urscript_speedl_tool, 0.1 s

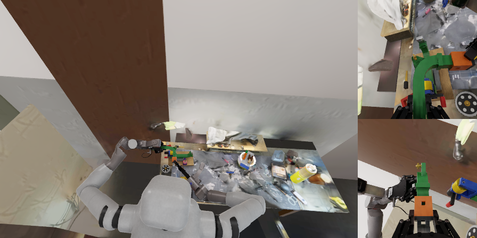R -2 1030 489, -68 -20 70, 11 92 37, 31. L -83 995 583, 78 59 22, -2 37 -93, 20. Camera 1193, 2 76 65, 100 -2 0

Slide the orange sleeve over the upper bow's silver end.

speedl(in_tool([0.012, 0.000, 0.012, 0.00, 0.00, 0.00]), a=5) # right
rq_move(153) # right
speedl(in_tool([0.003, 0.002, 0.002, 0.00, 0.00, 0.00]), a=5) # left
rq_move(230) # left
